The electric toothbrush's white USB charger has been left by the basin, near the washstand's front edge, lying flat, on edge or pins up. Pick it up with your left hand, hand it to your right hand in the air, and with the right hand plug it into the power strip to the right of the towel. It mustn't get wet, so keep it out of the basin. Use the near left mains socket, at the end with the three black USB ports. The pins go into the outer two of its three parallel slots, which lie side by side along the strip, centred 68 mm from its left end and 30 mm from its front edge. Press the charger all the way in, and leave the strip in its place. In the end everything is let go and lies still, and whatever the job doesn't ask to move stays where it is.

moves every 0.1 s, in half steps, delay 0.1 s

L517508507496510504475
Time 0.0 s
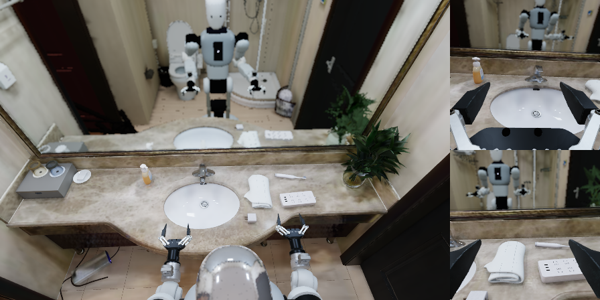C547 R579754385497495600600503503103e561765222 L447757374498499600400505498103e438755209

L535516515491520509475
L550520524489526513480e417510540
L558524529487528515494e416514552
L543516519491520511500
L543516519493520509500
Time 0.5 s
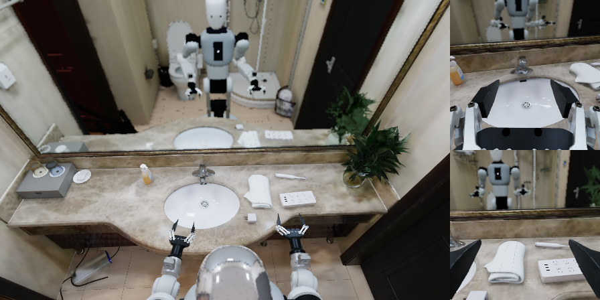C547 R579754385497495600600503503103e561765222 L458762379517508598402496518079e426757217

L558526525489526511500
L542518521491520509500
L543518519491520509500
L556528523489526513500
L540518521493520509500
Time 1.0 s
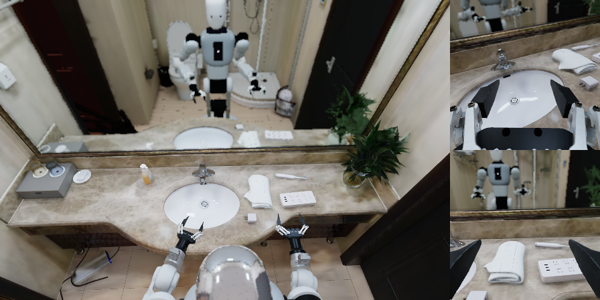C547 R579754385497495600600503503103e561765222 L472768384536520591408490539079e417761229

L540518521491520509500
L554528522487526513500
L540516521493520511500
L540520521491520511500
L554530522487526513500
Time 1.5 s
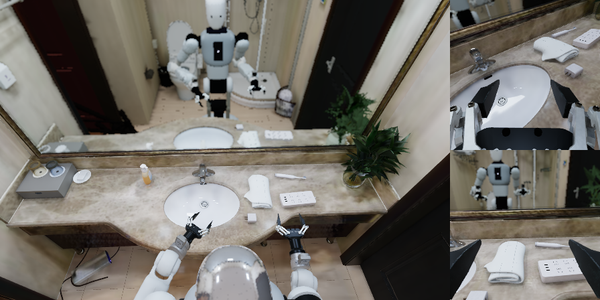C547 R579754385497495600600503503103e561765222 L483774388550532580418486556079e408764248

L538516523493518509500
L538522521491520509500e470494580
L555532520487526513500e468490604
L534520525493518511500
L540522521491520511500
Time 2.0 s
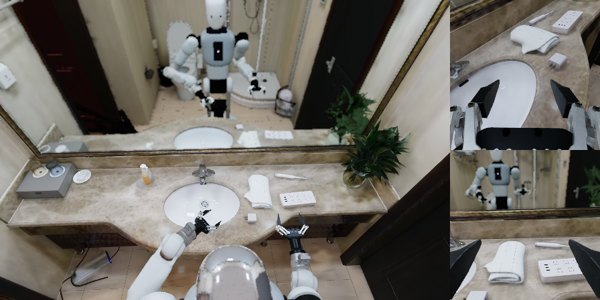C547 R579754385497495600600503503103e561765222 L495779394561543567432484572079e403764269

L550534522487526513500
L536520525493518509500
L536526523491518511500e498482582
L553534520487526513500e502474604
L534520525493520511500
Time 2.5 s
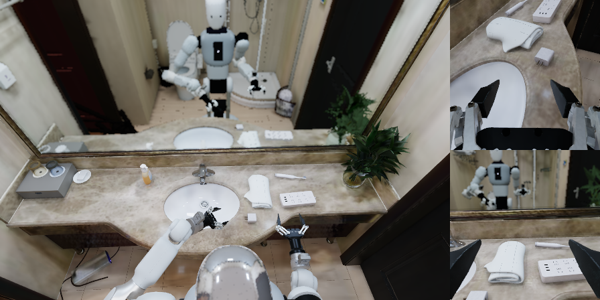C547 R579754385497495600600503503103e561765222 L507786398568555548451486586079e403762290

L534526523491520511500
L551536520487526513500
L536524523491518509500
L534528523491518511500
L546538522489526513500
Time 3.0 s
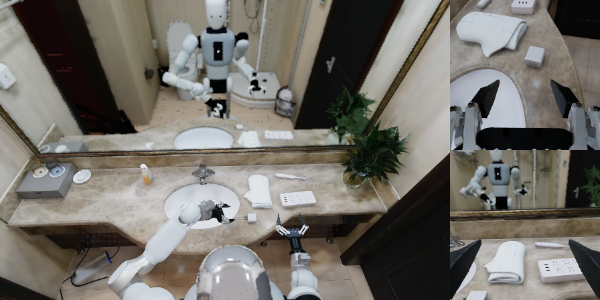C547 R579754385497495600600503503103e561765222 L517793402570565529469490595079e409756311

L538524521491520509500
L524530522491514509500
L529534516491516511500
L533530515493518509500e539468561
L519522514495512508500e527472544
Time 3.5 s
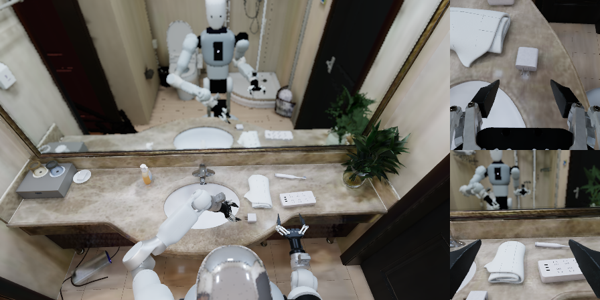C547 R579754385497495600600503503103e561765222 L527799405568572512488496599079e418751326

L511522511496508506500
L514520505496508504500
L510518505496506504500
L508514505498506504500
L508514505498506504500
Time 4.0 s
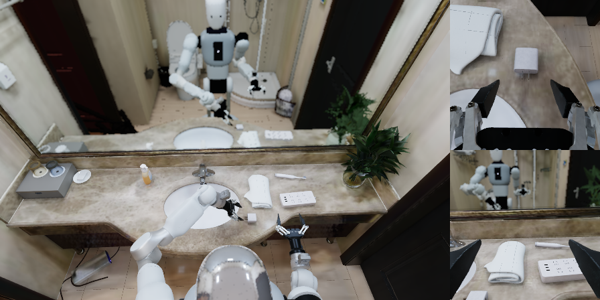C547 R579754385497495600600503503103e561765222 L530803407566575505494499600079e424747333

L508514503498506504500
L508514503498506504500
L506510502
L504506502
hold
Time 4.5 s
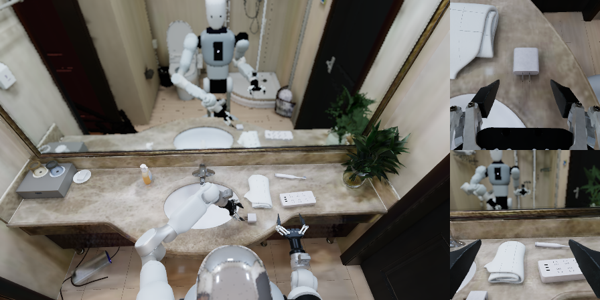C547 R579754385497495600600503503103e561765222 L532806407564576501498500600079e427746336

hold
hold
L516518499
L528532500
L530538496
L514526499
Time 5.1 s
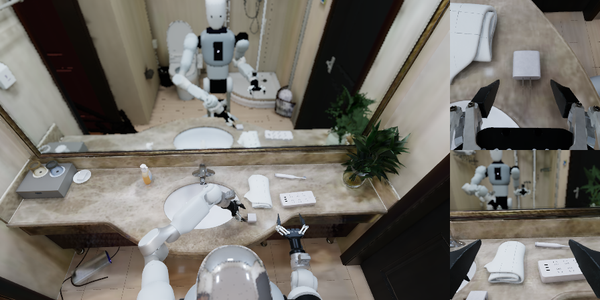C547 R579754385497495600600503503103e561765222 L536810407564576501498500600079e431747336

L512520499
L514518501
L516520497
L510518499
L508516501e506494506
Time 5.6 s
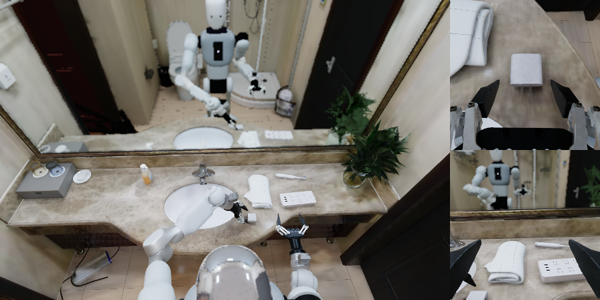C547 R579754385497495600600503503103e561765222 L539814407564577501498500600079e434748337

L508514499e505492508
L508512501
L510510501
L508508501
L502506500500500500460
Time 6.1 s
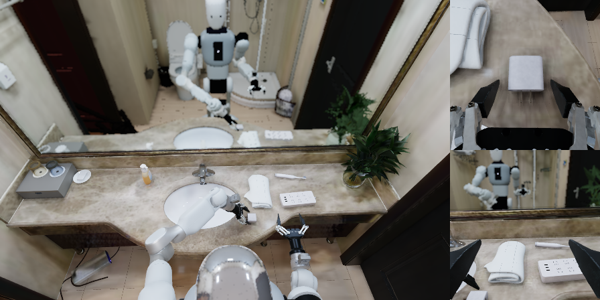C547 R579754385497495600600503503103e561765222 L542817407564577501498500600079e436748338

L500504500500500500460
L500502500500500500460
L500502500500500500460
L500502500500500500460
L500502500500500500460
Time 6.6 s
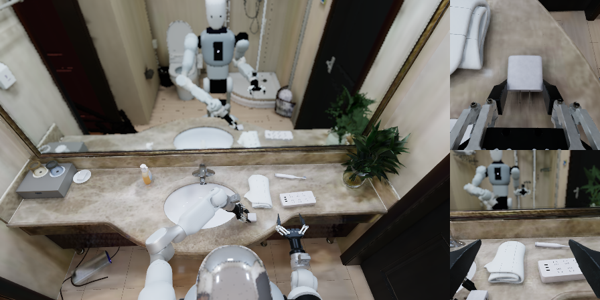C547 R579754385497495600600503503103e561765222 L542817407564576501498500600050e436748338

L500502500500500500460
hold
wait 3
R496508500498490504471 L498488498494498494490
R490514499497478508471 L500476498489498485490
R492524497495470510479e615482497 L498458498488498477490
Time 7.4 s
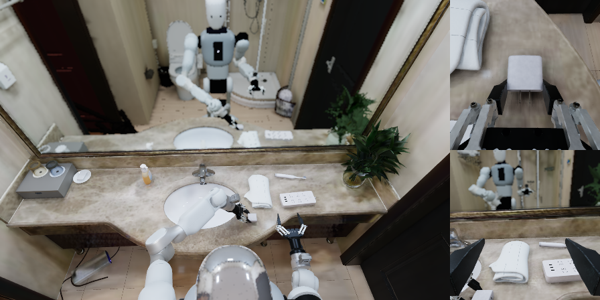C547 R577755385489495599599506511080e567764223 L542815406568573498498504600050e435748337

R490530499495466512494e638474501 L496446500486498473490
R482538497493460509500 L496444494486498473490
R482538499493462509500 L498446494486498473490
R488532501493464509500 L499446488486498473490
R486530503493464511500e575496544 L497446488486498473490
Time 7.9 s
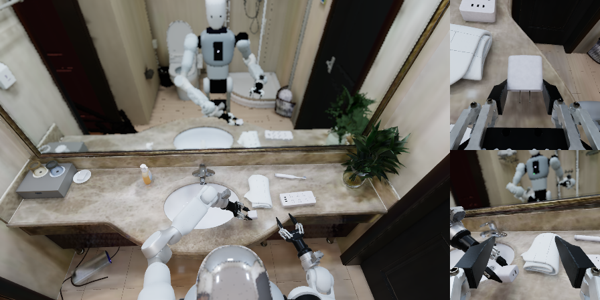C547 R571761384457496590588520543075e590761227 L542802404584554491499517598050e432751334

R486528503495464512500 L495446484484498473490
R480530502495462512500 L497448482484498471490
R478528504493462513500 L496450480486498471490
R477524506493464513500 L496452478486498473490e479510480
R477520508495464514500 L496448476486498473490e479510480
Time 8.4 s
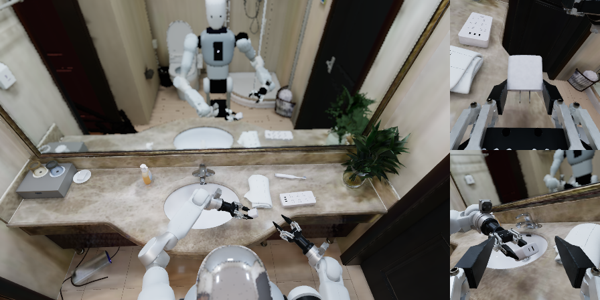C547 R566767383430493571566532568075e605761241 L541790399595530487503531595050e430755329

R475520508495462514500 L496450474486498473490
R473516510495464514500 L496452472486498473490
R473512512495466512500 L496454472488498473490
R483508511497478508500 L497466484493500483490
R487504511498482506500 L497472484493500485490e489502491
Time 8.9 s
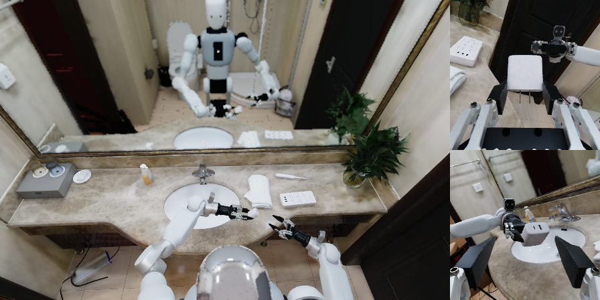C547 R559770384414486548540540582075e613763260 L541781392599508487509541591050e427759323

R483502507495478508500 L497466486493500483490e487502489
R483500509497480508500e523490560 L497476482493500485490
R489500509500486506500e524486546 L499478486495500488490
R490504503498488502500 L499478490497500490490
R492502503498490502500 L497478490499500492490
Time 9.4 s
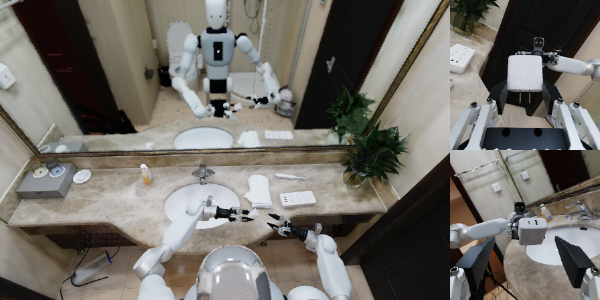C547 R555771385408482535525544586075e616762271 L540776389599496487513545588050e426761320

R492498505498490504500 L497478490499500492490
R492500505498490504500e515488533 L497480490497500492490
R490498505500490504500e517484533 L499480490497500492490e488496497
R494502502498492502500 L499482492498500494490e486494501
L498490496
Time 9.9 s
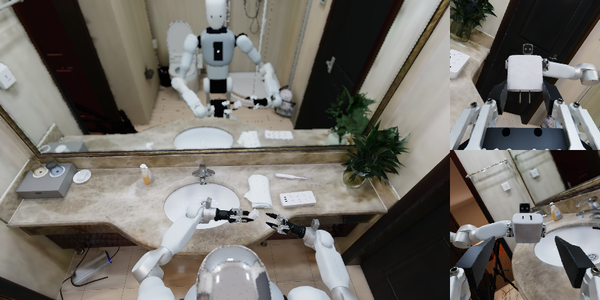C547 R553770385406479528516546587075e618760277 L540773387599490488515547587050e425762318

L498488500
L498492502
L500492502
L500494502
L500496500
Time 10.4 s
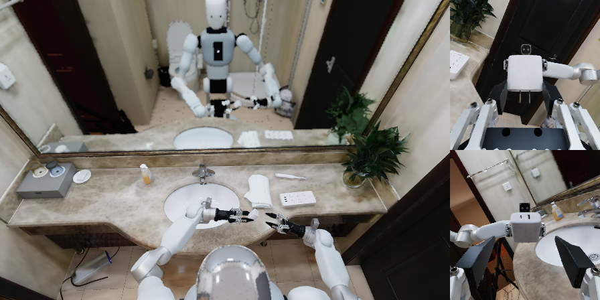C547 R553770385406479528516546587075e618760278 L540772387599490488515547587050e424762318

hold
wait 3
R475496506
R455494510502498500500
R445490510
R465492507e503496510
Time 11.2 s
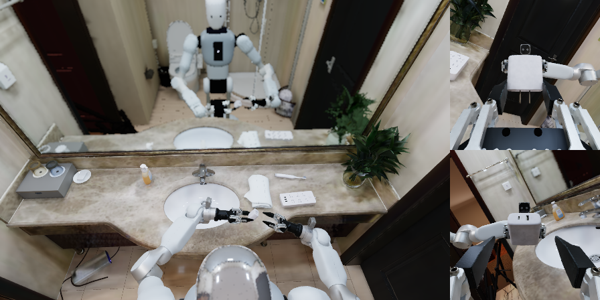C547 R547770387406479527515546587075e617761279 L540772387599490488516547587050e424762318

R473492506e509492509
R476496504
R474492504
R478492504
R478494504
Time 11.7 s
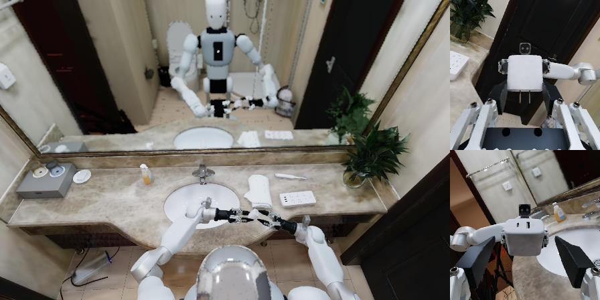C547 R542768389406479527515546588075e617760281 L540772387599490488516547587050e424762318

R480496504e505494508
R480496502e507492509
R482496501
R488494501
R494496502502500500460
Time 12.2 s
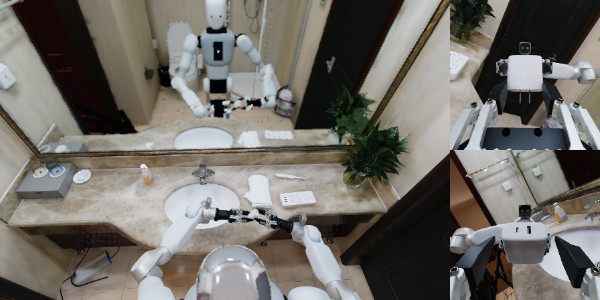C547 R538768389406479527515546588075e618760282 L540772387599490488516547587050e424762318

R496498502502500500460
R496498500502500500460
R496500500500500500460
R496500500500500502460
R496500500500500502460
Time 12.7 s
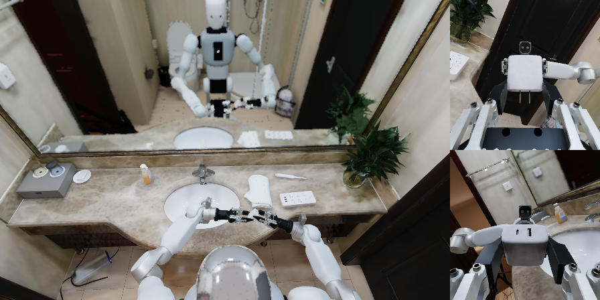C547 R538767390406479527515546588050e618760283 L540772387599489488516546587050e424762318

hold
hold
hold
hold
L500500500500500500523
L500500500500500500523
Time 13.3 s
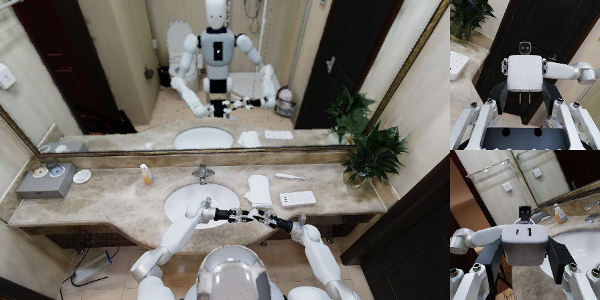C547 R538767390406478527515546588050e617760283 L540772387599489488516546587051e423761318

L470502504500500500521
L439508507500500500508
R522502502501508492490e525478484 L421512516
R542506503499516488490e539468465 L423512514
R538508499499514488490 L445510512
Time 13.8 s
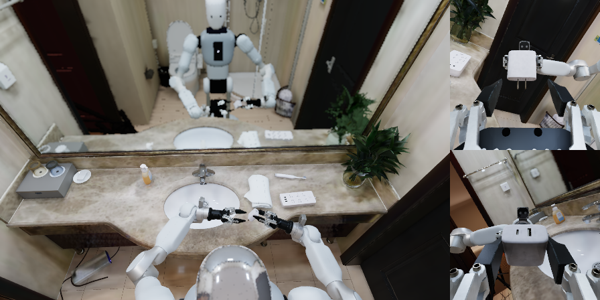C547 R541768390407482532521545587050e620758280 L527772388599489487517546587071e419759317

R546510506499516488490 L457510511e475480506
R563508519497522484490 L459506507e475478506
R561508519497522484490 L461510507
R559508521499520484490 L482508505
R562510527499524484490 L494504502
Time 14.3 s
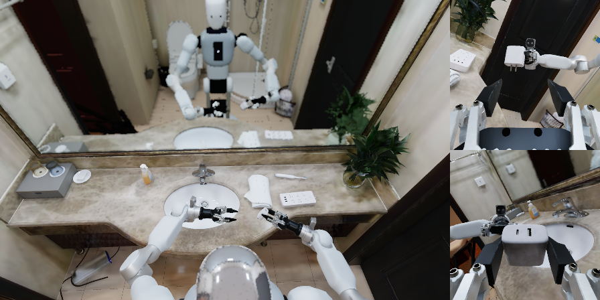C547 R553771394412494547540543581050e627751272 L520774389599489488516546587071e414756318

R556508527499520486490 L496504500
R552510526497520486490 L496502500e489486507
R559512537497524482490 L496502500e487484509
R552508530499520484490 L496506502
R550508532499520484490e503496486
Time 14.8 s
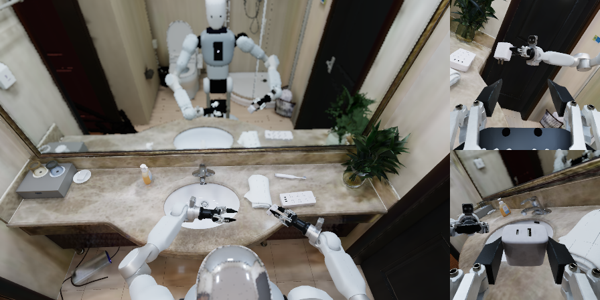C547 R567774402423506564561538570050e630747267 L519774389599489488516546587071e413755318

R555514538497524482490e499498488
R549506534499520486490
R545510534499520486490
R555514542497524484490 Le489484509
R545510536499520486490 Le487484509
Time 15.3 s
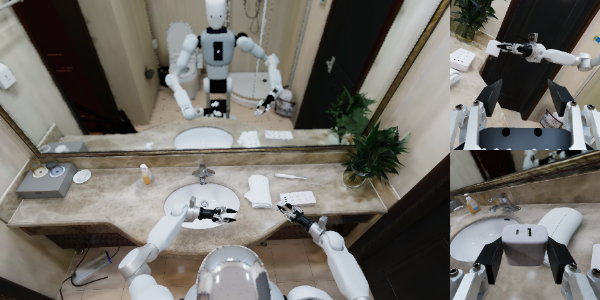C547 R580779412439518577578529555050e630746265 L519774389599489488516546587071e413754319

R545510538499520486490
R553514544499524484490
R541510537499520486490
R537516537499518486490
R545520544499522484490
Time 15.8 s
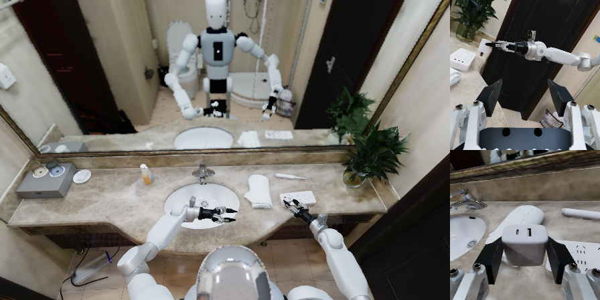C547 R591783421457526586590518539050e630747267 L519774389599489488516546587071e412753320

R541518539499520486490 Le491486507
R535522535499520488490 Le489484509
R535528535499520486490
R530528530497518488490
R522518524499512492490
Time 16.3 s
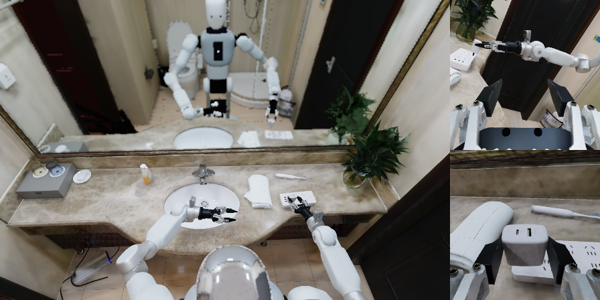C547 R601790429477532592597507522050e627751271 L519774390599489488516546587071e411751321

R517514519500510494490
R515518515500510494490e481520511
R509518513498508496490
R509514511498506498490
R511510511500506496490 Le493488508
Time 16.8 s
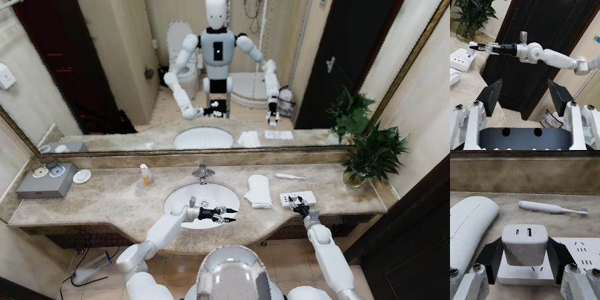C547 R603793433484534593599503516050e623755274 L519774389599489488516546587071e410751321

R511512509500506496490 Le491486507
R509514509
R511512509500504496490
R508506507
R502502502
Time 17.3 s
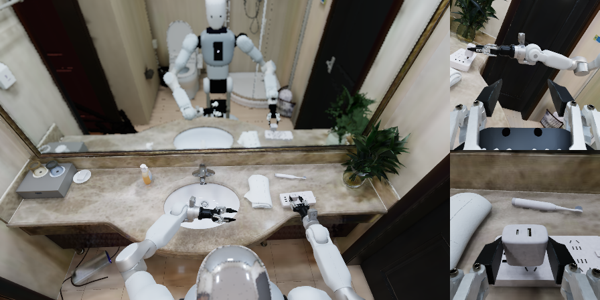C547 R605796434488534593599500512050e622756275 L519774390599489488516546587071e410749322

R504500502
R504500502
R504500502
R504500500
R504500500
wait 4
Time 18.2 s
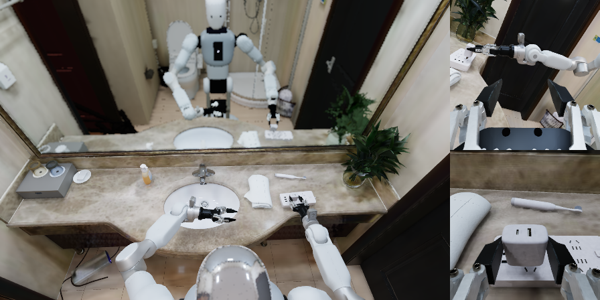C547 R605796434489534593599500512050e622757275 L519774389599489488516546587071e410749322

R504508504
R505514508
R501514508
R500508504
R498504502
R498506502
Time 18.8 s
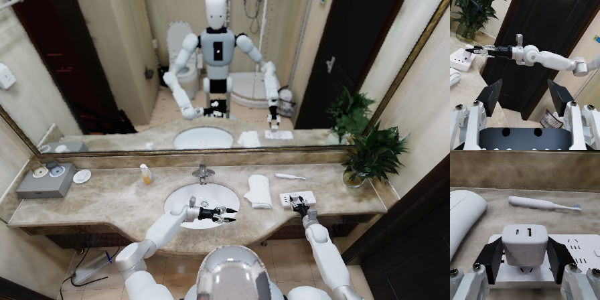C547 R606799436489534593599499512050e621757277 L519774389599489488516546587071e410749322

R498506504
R500508502
R502510500
R502512500
R502508502
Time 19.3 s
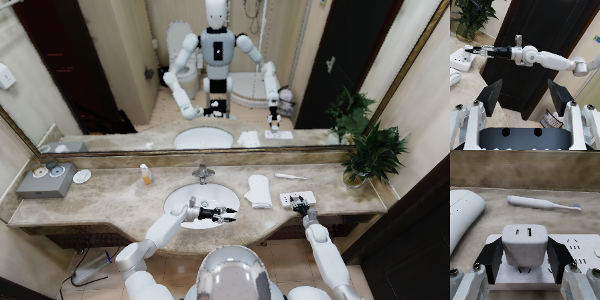C547 R607800436489534593599499512050e621757277 L519774389599489488516546587071e410749322

R504506504
R504506504
R502504502
hold
hold
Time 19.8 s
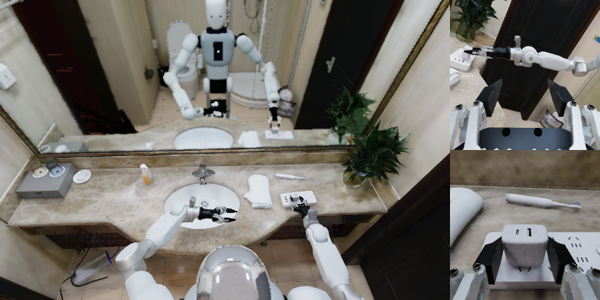C547 R608801437489534593599500512050e621758278 L519774389599489488516546587071e410749322

hold
R498506500
R496510500
R496514500
R494514500
R496508500
R496504500
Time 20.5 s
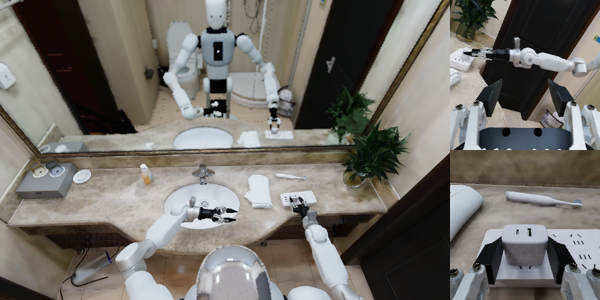C547 R607803437489534594599499512050e620758278 L519774389599489488516546587071e410749322

R496504498
R496504498
R496504498
R498504498
R498504498
R498504498
R498504498
R498504500
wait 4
R500502498500500500525
R500500498500500500525
R502490476500500500522
R511468457502500500507
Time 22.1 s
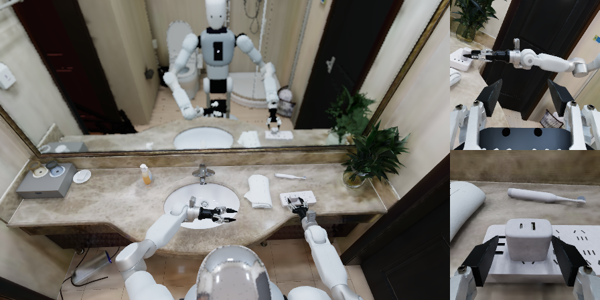C547 R606805435488535593599500513073e621757275 L519774389599489488516546587071e410749322

R519446431
R523434418
R516432419
R514436425
R511456459e510476453
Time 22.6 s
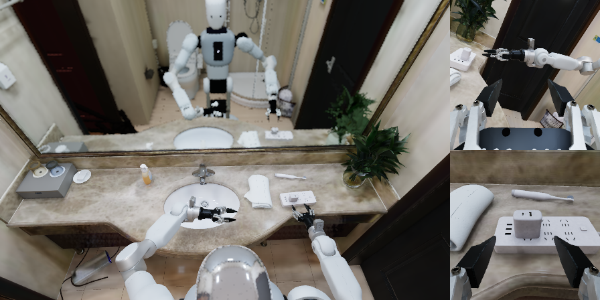C547 R608793416488535593599501513073e627750261 L519774389599489488516546587071e410749322

R507476489e499496482
R504484504
R504482506
R504482506
R504482506
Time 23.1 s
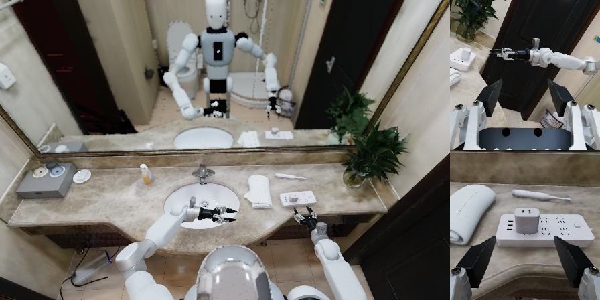C547 R609792414488535593599500513073e627747256 L519774389599489488516546587071e410749322

R504486504
R504490502
R502494502
hold
hold
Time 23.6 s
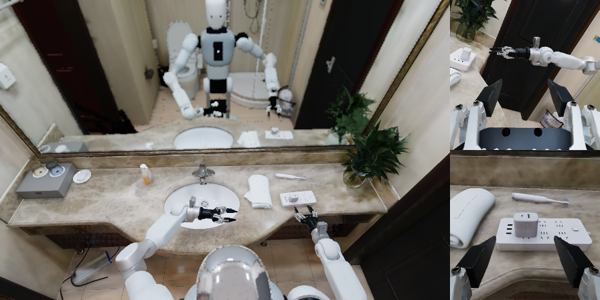C547 R609791415488534593599500512073e628747256 L519774389599489488516546587071e410749322

hold
hold
hold
hold
hold
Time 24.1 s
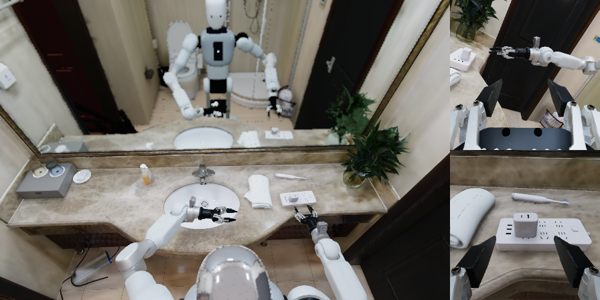C547 R609791415488534593599500512073e628747256 L519774389599489488516546587071e410749322

hold
hold
hold
hold
hold
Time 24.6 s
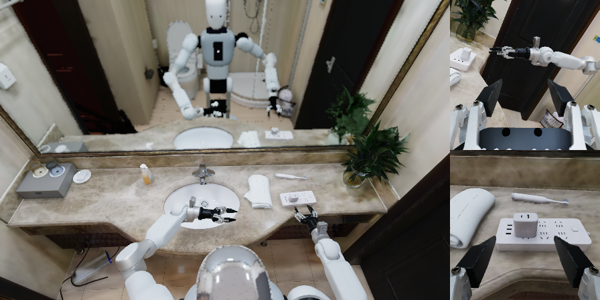C547 R609791415488534593599500512073e628747256 L519774389599489488516546587071e410749322

done
